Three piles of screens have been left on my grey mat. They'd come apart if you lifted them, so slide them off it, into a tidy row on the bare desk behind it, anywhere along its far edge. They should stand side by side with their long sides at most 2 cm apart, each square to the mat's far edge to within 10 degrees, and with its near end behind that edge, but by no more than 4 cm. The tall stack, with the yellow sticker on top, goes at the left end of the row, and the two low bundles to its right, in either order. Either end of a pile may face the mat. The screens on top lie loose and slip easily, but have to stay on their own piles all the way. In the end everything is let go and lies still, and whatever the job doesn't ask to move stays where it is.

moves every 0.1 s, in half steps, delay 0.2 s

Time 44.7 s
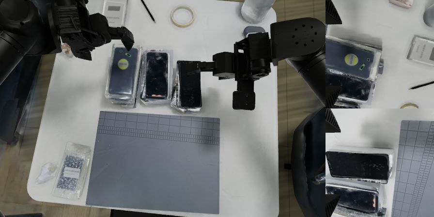C574 R528707334462591519407463494108e595632261 L461689343512599510597486519108e408619266

hold
hold
hold
hold
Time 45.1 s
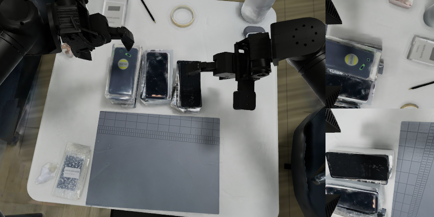C574 R529707334462591519407463493108e596632261 L461689343512599510597486519108e408619266

done
